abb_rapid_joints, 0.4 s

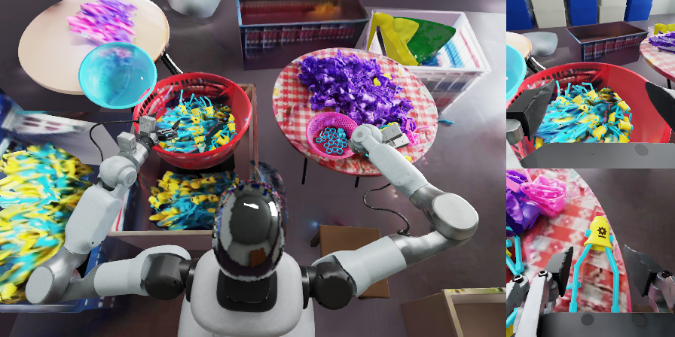R joints -119 -29 81 93 147 16 87, 530 -577 56, 22 -71 -67, -96 -29 -1, 54. L joints 83 -16 -71 -124 -87 34 -10, 540 330 215, 93 -25 -25, -27 -96 -2, 92. Camera -100 -6 1044, 47 1 -88, 6 -100 2
T_ROB_R: MoveAbsJ [-118.6,-28.7,80.8,92.8,146.9,15.6,86.8], vmax, fine, tool0;
T_ROB_R: g_MoveTo 54.2;
T_ROB_L: MoveAbsJ [83.1,-16.4,-71.0,-124.4,-87.5,33.8,-10.1], vmax, fine, tool0;
T_ROB_L: g_MoveTo 92.2;

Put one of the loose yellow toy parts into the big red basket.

T_ROB_R: MoveAbsJ [-117.7,-30.9,78.4,90.0,149.6,16.3,86.2], vmax, fine, tool0;
T_ROB_R: g_MoveTo 52.8;
